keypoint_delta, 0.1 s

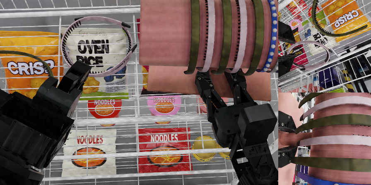R 145 740 362, -20 18 96, 98 0 21, 26. L -107 711 318, 19 70 69, 40 -69 60, 24. Camera 772, 0 93 37, 100 0 0

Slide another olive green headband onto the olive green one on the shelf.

R500500500525500505475500495 L512473488513494500496499503
